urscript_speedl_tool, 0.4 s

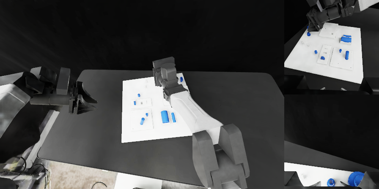R 38 533 455, -20 38 90, 98 0 21, 37. L -252 421 237, 81 56 19, 25 -2 -97, 31. Camera 598, -10 83 55, 99 12 0

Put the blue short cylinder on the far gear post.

speedl(in_tool([-0.018, 0.001, 0.018, -0.01, -0.03, 0.01]), a=5) # right
rq_move(126) # right
speedl(in_tool([0.000, 0.000, 0.000, 0.00, 0.00, 0.00]), a=5) # left
rq_move(145) # left
